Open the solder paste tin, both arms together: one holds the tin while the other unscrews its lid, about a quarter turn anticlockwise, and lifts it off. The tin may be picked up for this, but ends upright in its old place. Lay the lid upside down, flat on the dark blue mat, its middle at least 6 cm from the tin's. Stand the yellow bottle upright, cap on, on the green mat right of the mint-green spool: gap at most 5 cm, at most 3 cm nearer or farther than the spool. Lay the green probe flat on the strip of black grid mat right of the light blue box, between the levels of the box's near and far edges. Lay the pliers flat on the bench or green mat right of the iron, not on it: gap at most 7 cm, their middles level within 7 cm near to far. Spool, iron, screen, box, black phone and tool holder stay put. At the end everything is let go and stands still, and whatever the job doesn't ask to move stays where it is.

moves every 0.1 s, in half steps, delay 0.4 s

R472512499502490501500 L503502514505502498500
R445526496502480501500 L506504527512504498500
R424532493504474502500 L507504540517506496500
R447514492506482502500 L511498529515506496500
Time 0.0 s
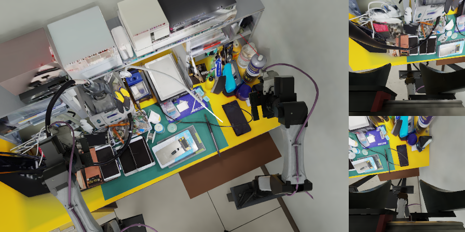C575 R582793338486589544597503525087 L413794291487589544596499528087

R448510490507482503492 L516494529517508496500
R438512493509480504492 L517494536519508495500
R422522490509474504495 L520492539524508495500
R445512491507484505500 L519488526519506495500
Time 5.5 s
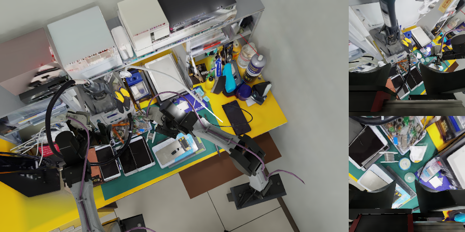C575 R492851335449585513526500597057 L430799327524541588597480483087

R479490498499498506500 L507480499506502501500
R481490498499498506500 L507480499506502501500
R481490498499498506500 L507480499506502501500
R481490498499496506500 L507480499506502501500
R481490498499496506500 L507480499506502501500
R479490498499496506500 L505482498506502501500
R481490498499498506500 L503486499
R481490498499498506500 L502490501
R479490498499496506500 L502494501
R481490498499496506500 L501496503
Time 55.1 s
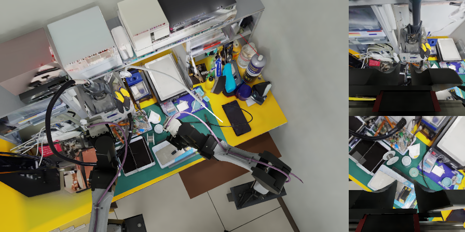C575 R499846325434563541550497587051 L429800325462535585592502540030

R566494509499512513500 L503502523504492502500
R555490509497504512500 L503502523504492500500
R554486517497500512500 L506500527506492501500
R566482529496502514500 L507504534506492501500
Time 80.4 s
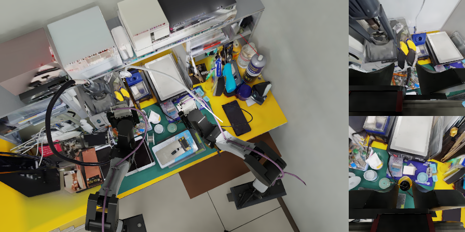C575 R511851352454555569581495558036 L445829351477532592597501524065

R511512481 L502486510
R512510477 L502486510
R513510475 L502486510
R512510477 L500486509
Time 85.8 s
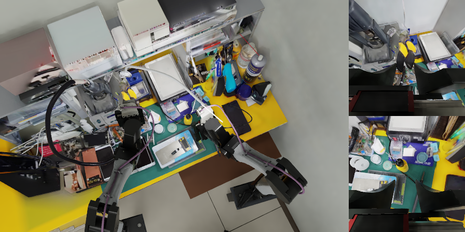C575 R525848337449559562582512555061 L455820348481532593598502519053

R563428510509508500500 L549502428501502498490
R561422516505506498500 L549502428499508497490
R556410522505506498500 L550504426499512497490
R551394529508504501500 L549504428498516499490
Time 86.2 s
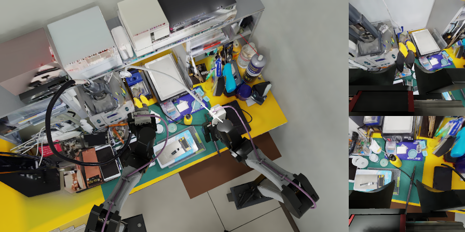C575 R536841335454559566586512550067 L468820341484532593599502516053

R548388530506504501507 L553506427498518499490
R547388527504502500507 L553508427498518499490
R544388528504502500500 L553510427496520498490
R543388527500500500500 L551510428496520498490
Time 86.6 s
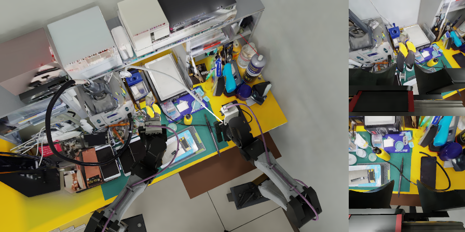C575 R551838334465567565591507541069 L479820331492533594600502507053

R542392525496500498500 L553510429496520498490
R539390526496500498500 L555512430496520498490
R537388525496500498508 L555514430496520498490
R537388525496500498508 L553514429496520498490
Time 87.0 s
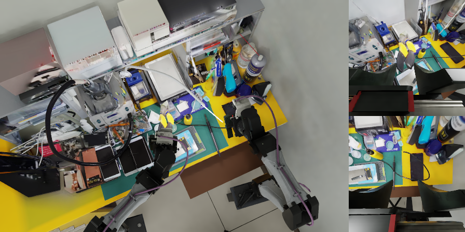C575 R562827335474574562594505534075 L491821322506534594600502493053

R537390525496500498500 L550512430496520500490
R538394523496500498500 L549512432496520500490
R541396522494500499500 L548512434496520498490
R541398520494500499500 L551512437496520498490
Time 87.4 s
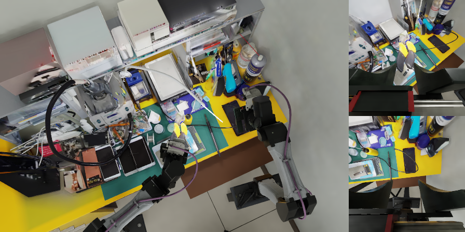C575 R571815335481583553596503529081 L504821312519535592598502479053

R525424524 L555526443496518498490
R507450525511496505500 L559540449496518498490
R495468515513494506500 L547542462496512500490
R494472513513496506500 L540558474495508502490
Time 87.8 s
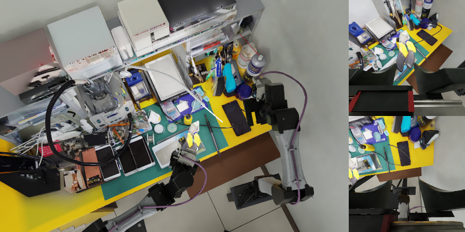C575 R580801335488590541597502524083 L514822302531536588594502466053

R495472511512496507500 L539568484
R495472511512496507500 L532566488
R495472511512496507500 L527574488
R494472513512496507500 L525568493
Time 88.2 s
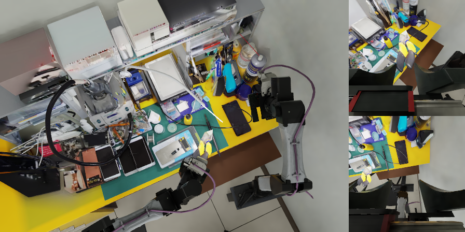C575 R582797337489591539597502524083 L525826296540536584590501457053

R494472513512498507500 L521568496
R495472511513498506500 L507550494
R495472511513498506500 L504536495
R495472511511498505500 L508526497
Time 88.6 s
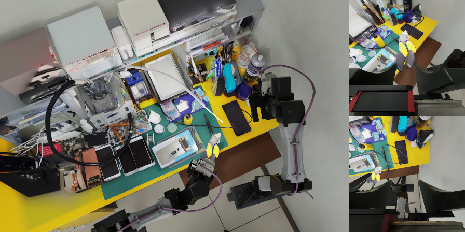C575 R582797337489591539597502524083 L533835295542537583589500454053

R495472511511498505500 L508530497
R494472513513498506500 L508528497
R494474513513498506500 L507516499
R495474511511498505500 L507508499
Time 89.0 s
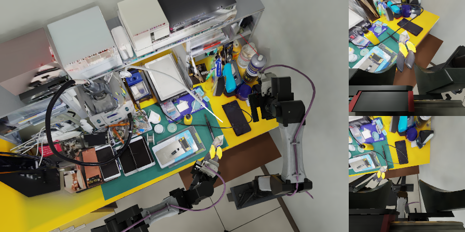C575 R582797337488591539597502524083 L536843295542538582589501454053

R495474511510498507500 L509506500502496496490
R494474513511498505500 L511504500502496496490
R494474513513498506500 L511506500502496496490
R494474513511498505500 L507502499502496496490
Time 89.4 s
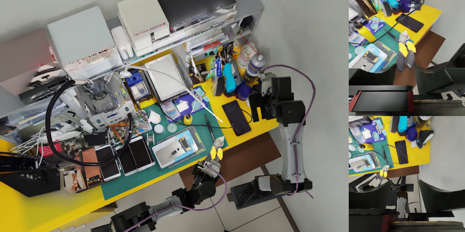C575 R582797337488591539597502524083 L538849295541539582589502454053

R495474511510498507500 L503496497502496496490
R494474513513498506500 L503492497502496494490
R494474513513498506500 L503490497502496494490
R495474511511498505500 L502492496502496496490
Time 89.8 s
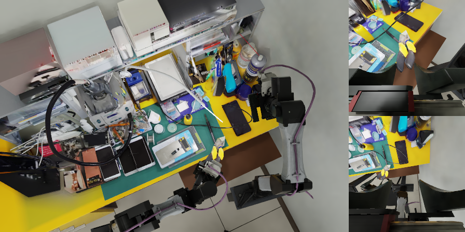C575 R582797337488591539597502524083 L539851296542539582589502454053

R495474511511498505500 L500494496
R494474513513498506500 L499494497
R494474513513498506500 L499494497
R495474511511498505500 L499494497
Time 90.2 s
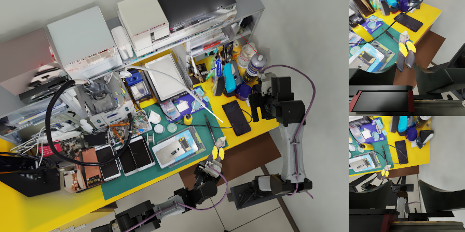C575 R582797337488591539597502524083 L540851296542539582589502454053

R495474511511498505500 L499494497
R494474513513498506500 L499494497
R494474513513498506500 L499494497
R495474511511498505500 L498496499
R495474511511498505500 L498496499
R494474513513498506500
R494474513513498506500
R495474511510498507500
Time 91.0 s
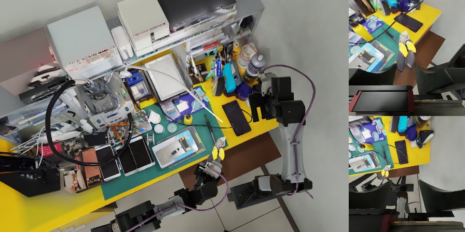C575 R582797337488591539597502524083 L540851295541538583589501455053

R495474511511498505500
R494474513513498506500
R494474513513498506500
R495474511511498505500
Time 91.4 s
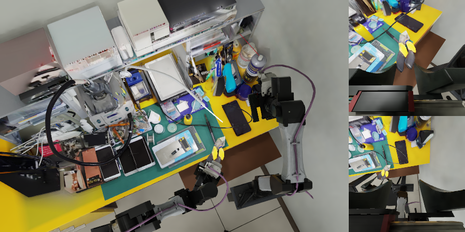C575 R582797337488591539597502524083 L540851295541538583590501455053

R495474511511498505500
R494474513513498506500
R494474513513498506500
R495474511513498506500
R495474511511498505500
R495474511511498505500 L516502524504488502490
R494474513513498506500 L529508550505478504490
R494474513513498506500 L542518569506468507490
R495474511510498507500 L533534573504464511490
R495474511510498507500 L528534576505460509490
R494474513513498506500 L524528576506458507490
R494474513513498506500 L517522577505454504490
R494474513513498506500 L507522575506452502490
